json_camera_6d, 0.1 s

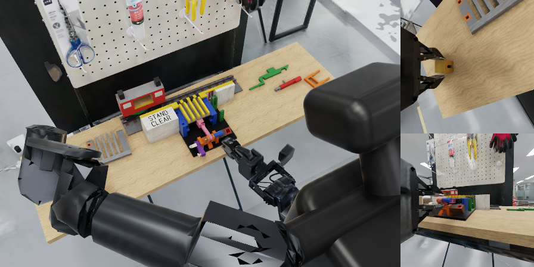R 84 34 1083, -67 -58 46, 3 60 80, 22. L -425 163 1048, -26 54 80, -2 83 -56, 43. Camera 1080, 0 -56 -83
{"right": {"position": [0.084, 0.034, 1.083], "rotation": [0.746, -0.544, 0.386, 0.027, 0.603, 0.797], "gripper": 0.022}, "left": {"position": [-0.425, 0.163, 1.048], "rotation": [0.966, 0.160, 0.202, -0.019, 0.826, -0.563], "gripper": 0.043}}

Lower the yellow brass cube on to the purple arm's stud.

{"right": {"position": [0.084, 0.034, 1.083], "rotation": [0.746, -0.544, 0.384, 0.028, 0.602, 0.798], "gripper": 0.022}, "left": {"position": [-0.424, 0.161, 1.049], "rotation": [0.966, 0.157, 0.203, -0.017, 0.828, -0.561], "gripper": 0.039}}
